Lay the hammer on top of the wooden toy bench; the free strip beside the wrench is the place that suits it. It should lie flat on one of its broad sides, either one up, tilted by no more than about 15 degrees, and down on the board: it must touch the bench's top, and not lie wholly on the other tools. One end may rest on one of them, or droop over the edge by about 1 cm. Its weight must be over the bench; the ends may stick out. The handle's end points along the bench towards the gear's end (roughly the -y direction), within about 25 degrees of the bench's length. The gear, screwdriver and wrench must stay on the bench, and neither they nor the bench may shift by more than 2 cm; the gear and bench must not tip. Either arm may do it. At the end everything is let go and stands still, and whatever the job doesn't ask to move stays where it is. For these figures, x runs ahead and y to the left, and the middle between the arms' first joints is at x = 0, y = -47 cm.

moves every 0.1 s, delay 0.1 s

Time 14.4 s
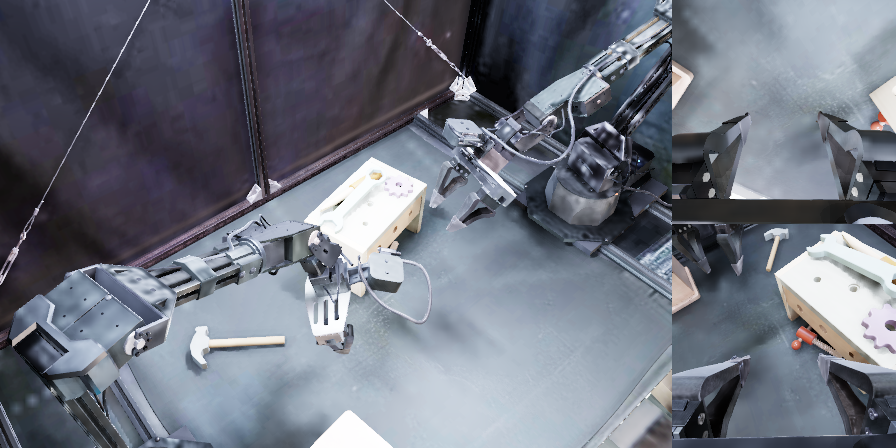C548 R541689426433567467527481406063 L502704379528596498499502600063

hold
hold
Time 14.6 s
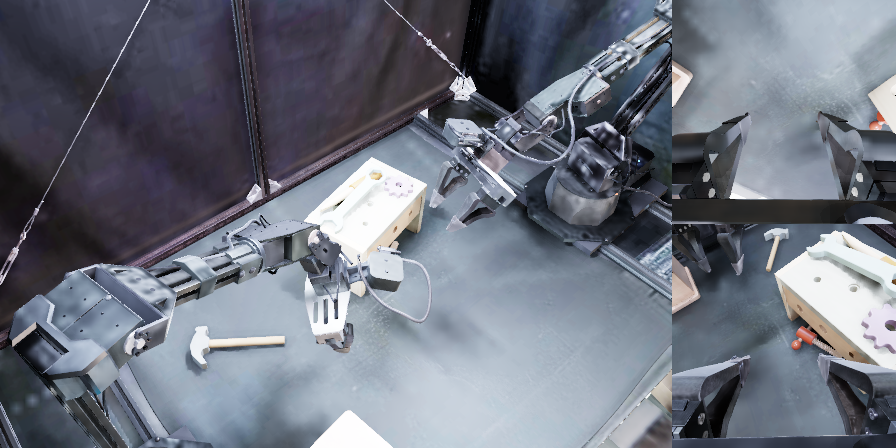C548 R541689426433567467527481406063 L502704379528596499499502600063

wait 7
R504500499 L485504502
R507499498 L471507504500499501500
R507500497 L472507503
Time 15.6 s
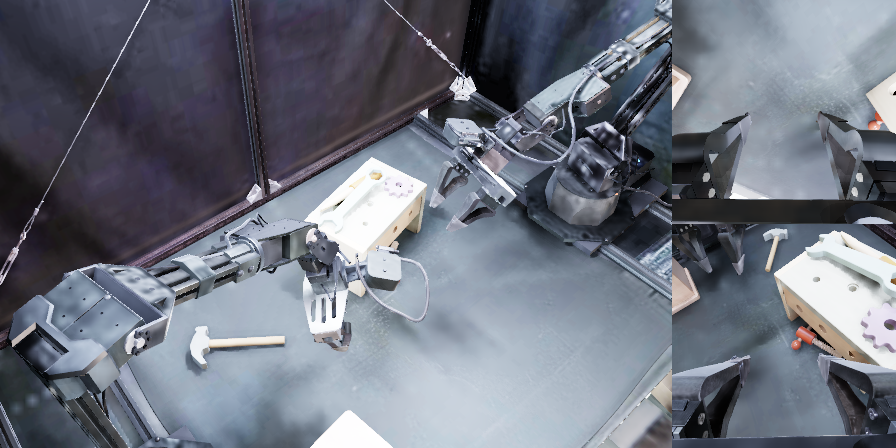C548 R541689426433567468526480405063 L500705380529596499500501600063

R509500497 L470508501
R511501497 L465510500500499501500
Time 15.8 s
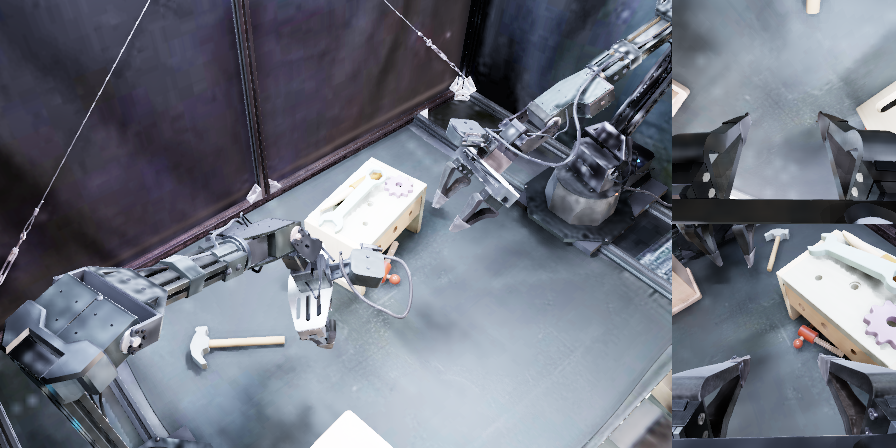C548 R542688425433567467526480406063 L495706382528596499498501600063

R513501496 L458511501
R509501497 L471508499
